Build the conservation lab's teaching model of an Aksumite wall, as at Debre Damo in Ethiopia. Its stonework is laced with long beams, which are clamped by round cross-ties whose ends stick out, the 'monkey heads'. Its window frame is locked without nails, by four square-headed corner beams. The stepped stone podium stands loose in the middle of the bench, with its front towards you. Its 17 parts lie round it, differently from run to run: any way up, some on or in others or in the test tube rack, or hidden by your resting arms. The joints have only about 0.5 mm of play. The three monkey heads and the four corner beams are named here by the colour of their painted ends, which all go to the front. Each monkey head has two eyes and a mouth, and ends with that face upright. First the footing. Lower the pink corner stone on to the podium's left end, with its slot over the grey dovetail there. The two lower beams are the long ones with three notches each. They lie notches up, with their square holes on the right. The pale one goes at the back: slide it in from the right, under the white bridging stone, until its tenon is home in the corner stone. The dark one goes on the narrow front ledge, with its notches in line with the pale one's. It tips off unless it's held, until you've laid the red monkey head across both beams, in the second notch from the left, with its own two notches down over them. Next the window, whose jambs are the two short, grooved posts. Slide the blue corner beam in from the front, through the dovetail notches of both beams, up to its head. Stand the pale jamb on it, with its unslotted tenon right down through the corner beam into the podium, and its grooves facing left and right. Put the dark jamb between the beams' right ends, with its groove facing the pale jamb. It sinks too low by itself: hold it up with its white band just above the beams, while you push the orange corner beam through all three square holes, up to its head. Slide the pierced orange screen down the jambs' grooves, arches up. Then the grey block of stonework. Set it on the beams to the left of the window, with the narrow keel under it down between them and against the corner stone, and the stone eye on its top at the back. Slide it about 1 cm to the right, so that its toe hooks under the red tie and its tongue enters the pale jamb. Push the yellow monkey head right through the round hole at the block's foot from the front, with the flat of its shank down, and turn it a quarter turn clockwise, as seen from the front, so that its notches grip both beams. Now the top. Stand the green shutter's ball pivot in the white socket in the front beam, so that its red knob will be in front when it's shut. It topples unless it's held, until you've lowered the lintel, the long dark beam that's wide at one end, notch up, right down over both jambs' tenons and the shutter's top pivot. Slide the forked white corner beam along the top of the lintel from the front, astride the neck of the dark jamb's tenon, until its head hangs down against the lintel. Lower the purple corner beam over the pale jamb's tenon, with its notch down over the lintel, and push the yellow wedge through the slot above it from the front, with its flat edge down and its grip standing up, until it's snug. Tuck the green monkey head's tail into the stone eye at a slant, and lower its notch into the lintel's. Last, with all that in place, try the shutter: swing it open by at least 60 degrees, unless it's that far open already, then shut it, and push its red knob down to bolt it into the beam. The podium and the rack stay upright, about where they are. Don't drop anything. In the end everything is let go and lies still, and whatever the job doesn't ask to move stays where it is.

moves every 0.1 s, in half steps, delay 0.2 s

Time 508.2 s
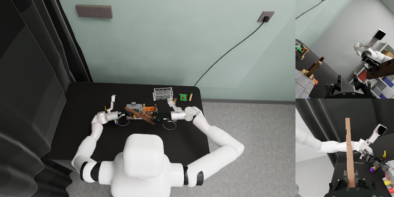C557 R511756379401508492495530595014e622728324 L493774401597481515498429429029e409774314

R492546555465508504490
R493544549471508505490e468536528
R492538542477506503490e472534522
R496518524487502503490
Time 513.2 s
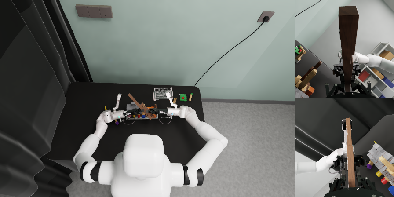C557 R508772401400499502501571570025e610739336 L503772403597482515498429430014e411773318

R518502501
R514502502
R514502499
R518502501
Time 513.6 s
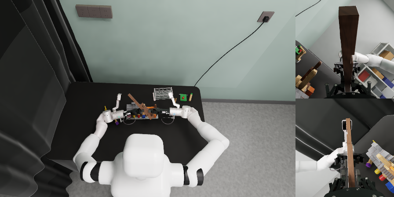C557 R512772401400499502501571570025e611739335 L503772403597482515498429430014e411773318

R518502501
R516502500
R514502499
R510502500
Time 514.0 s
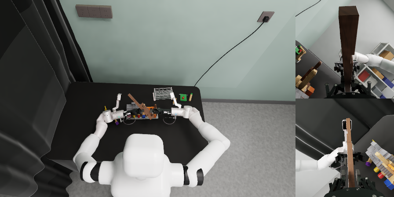C557 R515772401400499502501571571025e612738334 L503772403597482515498429430014e411773318

R506502501
hold
hold
R524500514504512492500 L491496505489486496490
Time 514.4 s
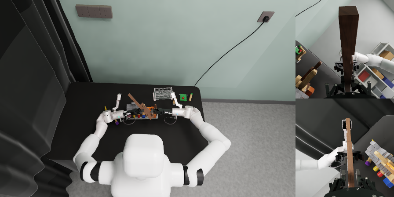C557 R516772401400500502501571570025e614737332 L503772403597482515498429430014e411774316

R548500528508526484500 L483492508480474490490
R560496534508532481500 L480500498474474490490
R557496534509532483500 L480500498473474488490
R556502535509532483500 L479496499474472487490
R557506537509532483500 L483496498476472489490
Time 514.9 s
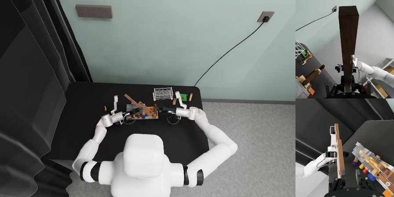C557 R525774407403511521523567571025e619734326 L499770405592480534504420440014e411777308

R555512538509530483500 L483496498476472489490
R555520538508530481500 L482492499476474489490
R532512521504518489500 L490496497485484491490
R529514521505518491500 L492496499485484491490
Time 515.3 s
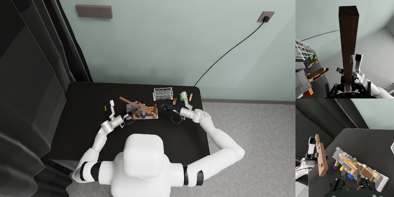C557 R537777415413522543547557567025e624731319 L495769407581481556508410457014e413781295

R542526533506524485500 L487498503480478490490
R533522522504518489500 L490494497487484493490
R533524522504518489500 L490494497485484491490
R544532529506526485500 L484496502480476490490
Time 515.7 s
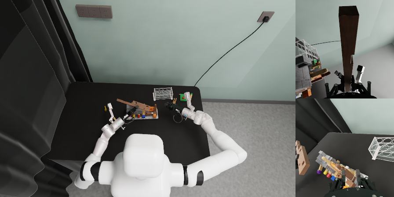C557 R545780421423528557562550560025e626730316 L492768408572484568508405469014e417783287

R533524520504518489500e503512490 L492496499484482492490
R530524519504518489500 L492494499485484491490
R544526534506526485500 L484494502480478490490
R529520523503518490500 L492494499485484491490
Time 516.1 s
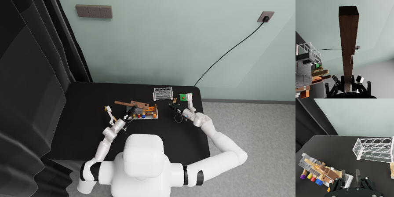C557 R554786428437532570576540550025e626731315 L489767409559490580506402483014e423784281

R527520522505518491500 L492492499485484491490
R542530533506526485500 L484496502480476490490
R529528521503518490500 L492492499485484491490
R527526522504516489500 L502494496495496497490
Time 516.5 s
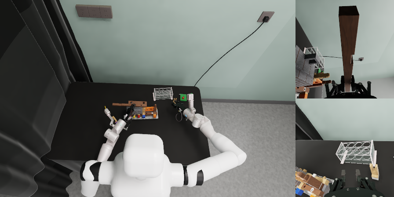C557 R563791434453535581588530537025e626733315 L485766410545498589502400497014e428785277

R543534532506524485500
R531528524504518489500
R529532523503518490500
R539538533504524486500
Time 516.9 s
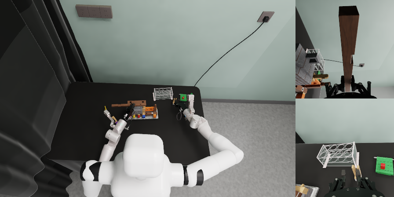C557 R570796439467535588594522526025e623736318 L485765410544499590500400499014e431786276

R531538526503518488500
R528542526504516489500
R535546531506520488500
R529552528504520489500
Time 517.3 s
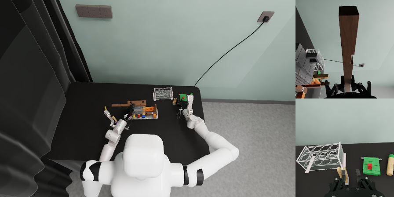C557 R577802445482534592598513514025e620739322 L485765410544499590500400499014e431786276

R515532516502512493500
R514526514501510494500
R518526516501510494500
R514528514501510494500e477528510
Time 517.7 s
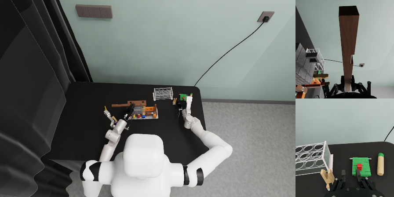C557 R583809450496532595600506502025e614745327 L485766409544499590500400499014e431786276

R513522510502508496500e481524505
R510518510503506498500
R509514508502506496500
R506512508
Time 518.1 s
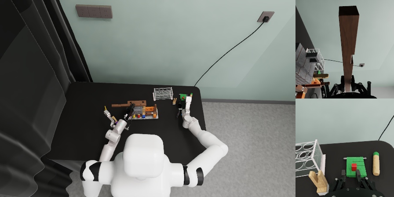C557 R586814453503531595600502496025e611749329 L485766409544499590500400499014e431786276

R505512506502504499500
R508512507502506499500
R504512505500504497500
R502506503
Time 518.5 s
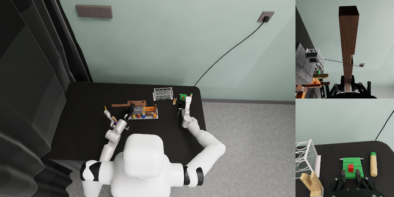C557 R588816454506530595600501493025e609750330 L485766409544499590500400499014e431786276

hold
hold
hold
hold
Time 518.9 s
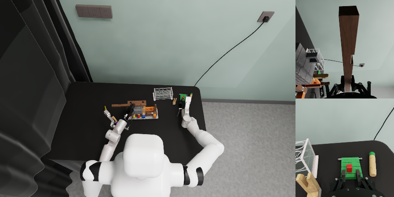C557 R588817455508530595600500492025e607751331 L485766409544499590500400499014e431786276

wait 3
R500506513
R500510523
R499508521
R502504519
R502502519
R504502518
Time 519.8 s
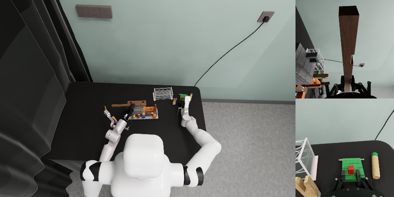C557 R588819458507530595600499493025e604753333 L485766409544499590500400499014e431786276

R501498512
R501498512
R501500514
R502502516
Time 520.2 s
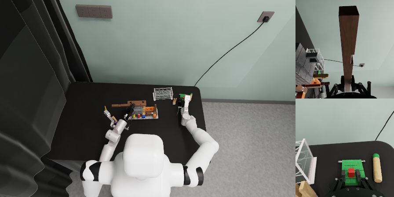C557 R588820461507530595600499492025e601754335 L485766409544499590500400499014e431786276

R503500510500502503475
R501500504500502503475
R498500501500500500486
R498500501500500500487
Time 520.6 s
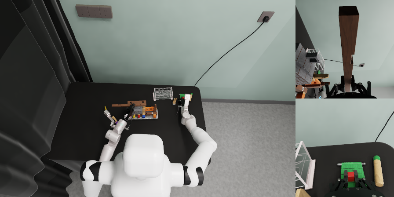C557 R589820463508530595600500492014e599754336 L485766409544499590500400499014e431786276

R500500500500500500487
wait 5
R500478497
R499458493
R495438474502500506490
R486434453503500513490
R478432431505500519490
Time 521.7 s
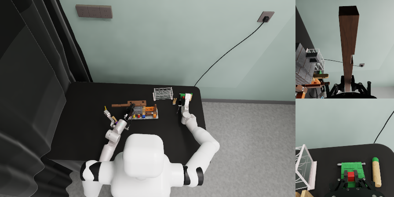C557 R588814460508530595600501491014e605751333 L485766409544499590500400499014e431786276

R471428418505500522490
R469432410504500525490
R468430408504500525490
R470446420503502523490
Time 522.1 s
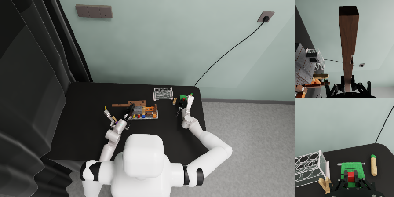C557 R583800445504529596598516491014e618744322 L485766409544499590500400499014e431786276

R470458432505502522490e526490452
R470468440503500520490e519494457
R482480461501500514490
R478486459502502516490
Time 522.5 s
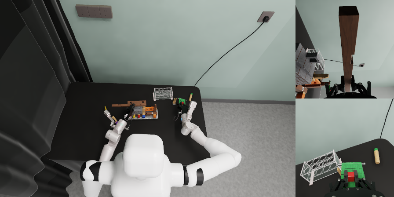C557 R578792431501527596595530491014e624740313 L485766409544499590500400499014e431786276

R468484449503502523490
R459486441503500526490
R458486444504502528490
R454488445505502529490
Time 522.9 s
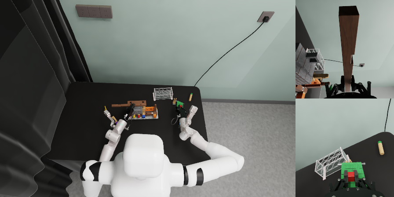C557 R571788420498524597589545491014e626740308 L485766409544499590500400499014e431786276

R457492452504500525490
R454496455503500526490
R448494454504502530490
R453496463501500524490
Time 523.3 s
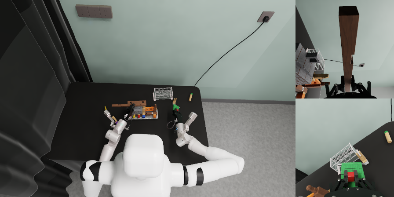C557 R564785412495520598580560491014e627741306 L485766409544499590500400499014e431786276

R450498466501500524490
R444494465505502532490
R451498473501500524490e484540492
R450500476501500524490e479548486
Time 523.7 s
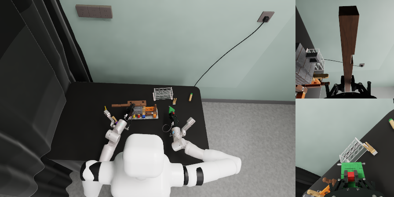C557 R555784405493516598566574492014e625745306 L485766409544499590500400499014e431786276

R443492473504502535490
R455496479503500526490
R457498488503502523490
R446496489505504532490e454570477
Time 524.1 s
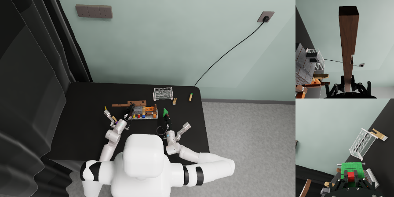C557 R544783399490513599551586494014e620755304 L485766409544499590500400499014e431786276

R433510496505502539490e436588464
R441524506504504540490
R449536520503504536490
R457532526505504532490e422568459
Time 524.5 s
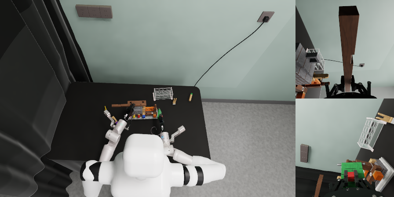C557 R531784399489506599526597497014e609769300 L485766409544499590500400499014e431786276

R470528524503504523490e433554456
R482532516499504518490
R486526514501502514490
R487522513501502512490
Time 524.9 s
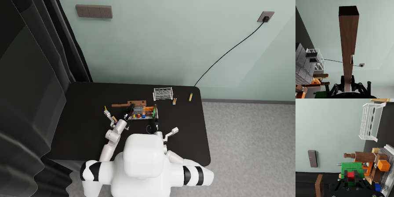C557 R524789403490501599508600500014e597780295 L485766409544499590500400499014e431786276

R489518511500502510490e464520480
R492514509501502507490e468516479
R498514504
R501514502
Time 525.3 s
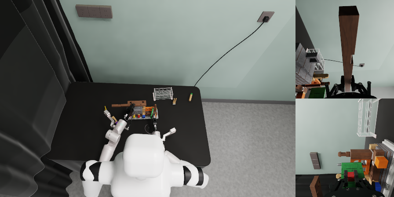C557 R521792405491499600501600501014e590783292 L485766409544499590500400499014e431786276

R501516502
R501516502
R500512500
R500504500
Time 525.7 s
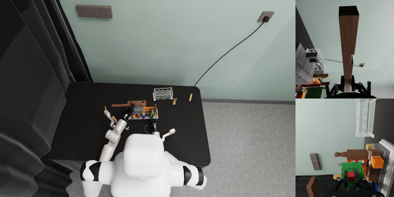C557 R521795405491499600500600501014e588784290 L485766409544499590500400499014e431786276

hold
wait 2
R500502503498500501509
R501502504
R502504503
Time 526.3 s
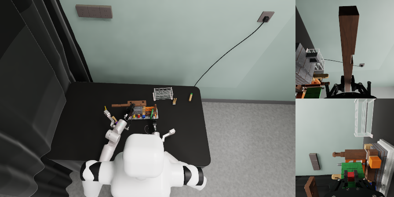C557 R521796405491499600500600501014e588784290 L485766409544499590500400499014e431786276

R501506502
R501506502
R500506500
R500508500
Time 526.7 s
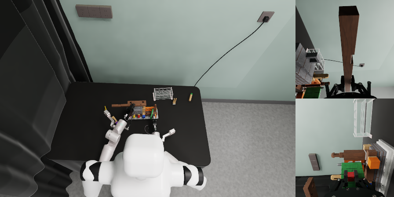C557 R522797405491500600500600500014e588784290 L485766409544499590500400499014e431786276

R500508500
R500508500
R500508500
R500506500
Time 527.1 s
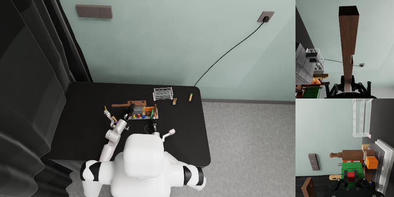C557 R522798405491500600500600500014e587784290 L485766409544499590500400499014e431786276

hold
Re494502492
Re494502492
hold
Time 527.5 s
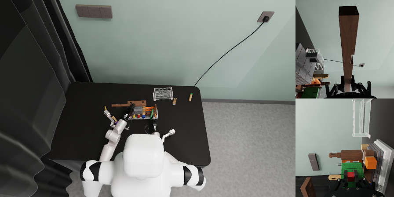C557 R521798405491500600500600500014e587785289 L485766409544499590500400499014e431786276

hold
hold
L527510509
L556520517
L565520518
